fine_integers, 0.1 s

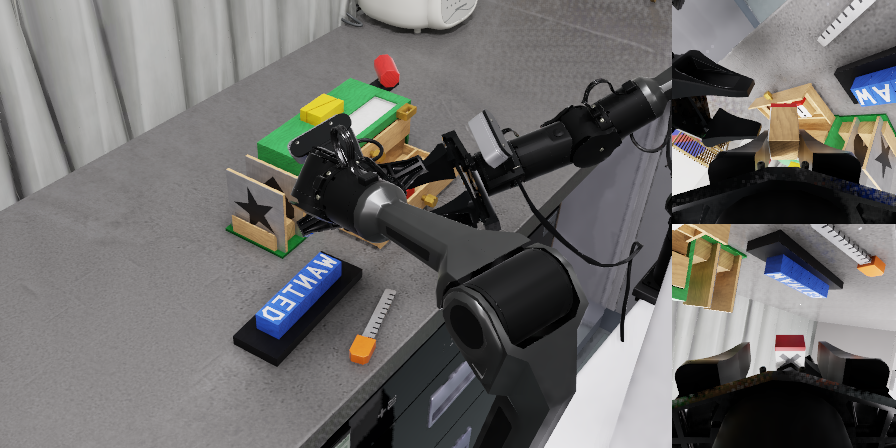R 272 19 147, 61 72 -32, -79 59 -18, 65. L 300 77 167, 25 -72 -65, 59 64 -49, 25. Camera -188 752 806, 49 -60 -63, -78 -63 0
27161,1874,14669,-9743,16593,4599,6485,29962,7668,16673,6605,23963,-9485,2545

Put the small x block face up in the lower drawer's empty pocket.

26807,2800,16685,-9618,15830,5033,6506,30258,7659,16735,6540,23944,-9492,0
